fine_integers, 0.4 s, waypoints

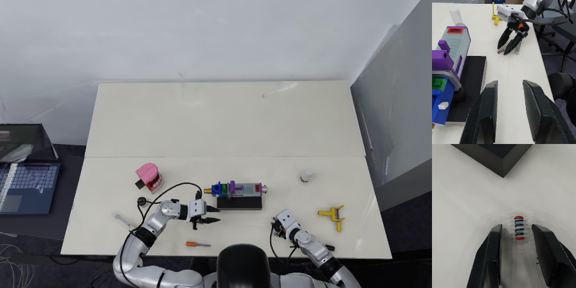R 234 -161 13, 58 43 -70, 59 -81 -1, 28. L 228 62 149, -3 -92 -38, -100 2 3, 23. Camera -9 57 1138, 45 0 -89, -2 -100 -1
23365,-16080,1307,-25527,-8342,-10764,2772,22762,6193,14901,14811,-14820,9618,2307

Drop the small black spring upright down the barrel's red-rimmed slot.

23317,-16156,1073,-25584,-8369,-10702,2383,22745,6170,14913,14789,-14833,9618,2261
